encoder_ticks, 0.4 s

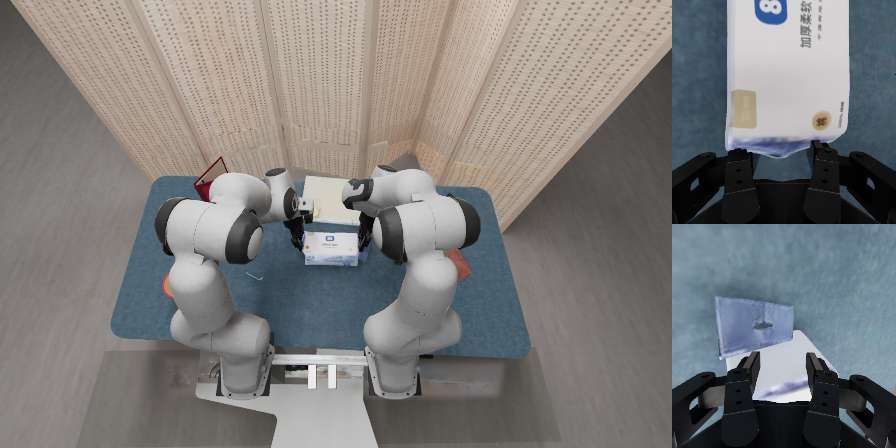R joints 7 13 1 -138 19 126 40, 377 -149 81, -41 21 -88, -91 -1 42, 40. L joints -11 12 -6 -140 -23 134 45, 380 76 78, -33 -21 -92, -94 2 34, 40. Camera -189 -33 1264, 48 -2 -88, 0 -100 2
2124,2192,2056,473,2263,3482,2502,40,1924,2179,1974,455,1791,3569,2558,40

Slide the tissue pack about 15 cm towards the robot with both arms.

2135,2114,2068,373,2281,3519,2514,40,1911,2104,1954,368,1760,3586,2543,40
